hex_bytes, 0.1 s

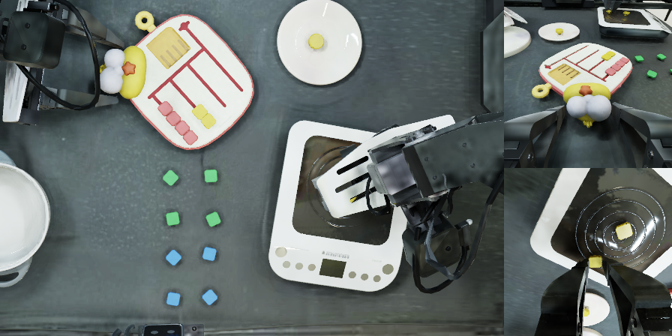R 218 830 8, 0 100 1, -91 0 -42, 12. L -59 866 105, 87 47 -15, -14 -5 -99, 54. Camera 884, 11 99 0, 99 -11 0

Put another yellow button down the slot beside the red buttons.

7FE8027D3800800800FFF800800800800800800C58
